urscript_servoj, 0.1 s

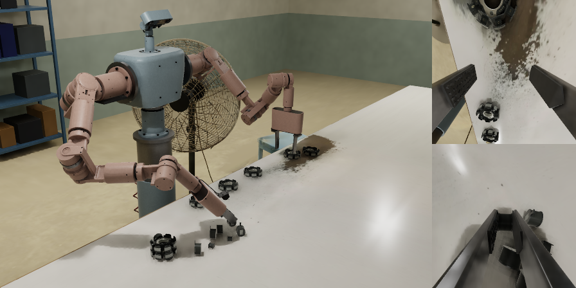R joints -46 49 44 -84 77 57 -32, 562 -244 45, 39 55 -74, 82 -58 0, 19. L joints -128 -76 119 -104 -36 128 -128, 454 398 83, 0 -1 -100, 100 -5 0, 82. Camera 1332 -1479 851, -53 78 -34, 83 56 0
servoj([-0.8083, 0.8562, 0.7694, -1.4666, 1.3448, 0.9920, -0.5606]) # right
rq_move(195) # right
servoj([-2.2279, -1.3352, 2.0740, -1.8084, -0.6233, 2.2275, -2.2309]) # left
rq_move(1) # left

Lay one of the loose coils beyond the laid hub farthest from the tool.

servoj([-0.7922, 0.8414, 0.7728, -1.5013, 1.3423, 1.0048, -0.5300]) # right
rq_move(255) # right
rq_move(0) # left
